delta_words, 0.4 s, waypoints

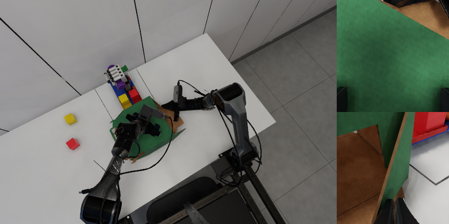R -25 1007 363, -93 35 5, 6 0 100, 0. L -89 900 248, 22 90 38, 87 0 -50, 77. Camera 1038, 0 95 31, 100 0 0

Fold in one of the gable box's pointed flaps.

R left 18 up 1 near 22 ccw 1 tipleft 1 L left 4 down 27 near 12 tipnear 5 tipleft 1 open 1
